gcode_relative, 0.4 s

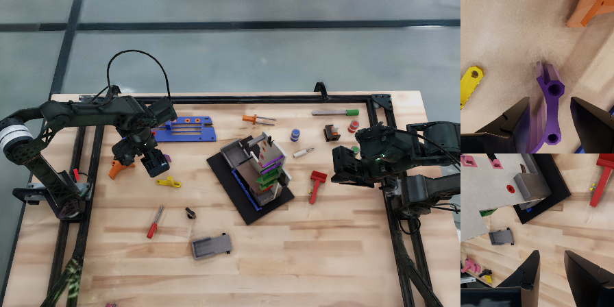R 9 -236 219, 2 58 -82, -3 -82 -58, 19. L 157 252 41, -1 0 -100, 87 50 -1, 31. Camera -310 11 1041, 43 1 -90, 0 -100 -1

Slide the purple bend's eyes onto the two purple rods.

T1 G91 G1 X0.0 Y0.0 Z0.0 A0.0 B0.0 C0.0 S19.6
T2 G91 G1 X0.2 Y-0.1 Z-0.9 A0.0 B0.0 C-0.1 S0.0
